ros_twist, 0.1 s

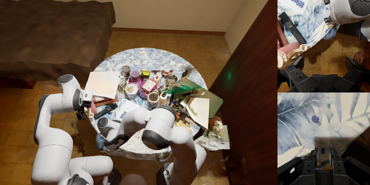R 251 219 30, 0 0 -100, -93 -36 1, 23. L 324 343 357, -4 0 -100, -100 -1 4, 85. Camera -126 4 1250, 56 -1 -83, -2 -100 0

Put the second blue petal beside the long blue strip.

right_twist: {linear: {x: 0.003, y: 0.003, z: -0.009}, angular: {x: 0.00, y: 0.00, z: 0.00}}
right_gripper: {position: 0.023}
left_twist: {linear: {x: 0.000, y: 0.000, z: 0.000}, angular: {x: 0.00, y: 0.00, z: 0.00}}
left_gripper: {position: 0.085}
